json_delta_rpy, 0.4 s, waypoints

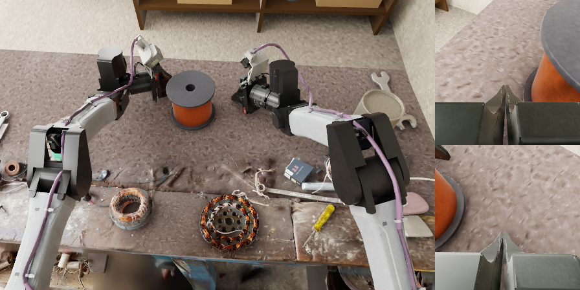R 615 -50 26, 67 66 -34, 66 -74 -14, 0. L 648 101 40, 35 -93 -10, -94 -35 3, 0. Camera 1 -10 715, 55 1 -84, 1 -100 0

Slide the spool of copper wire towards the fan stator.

{"right": {"position": {"x": 23.8, "y": 53.5, "z": -3.8}, "rotation": {"roll": 1.0, "pitch": -8.8, "yaw": 12.2}}, "left": {"position": {"x": -10.4, "y": -8.5, "z": 14.7}, "rotation": {"roll": -0.9, "pitch": -0.3, "yaw": -4.2}}}
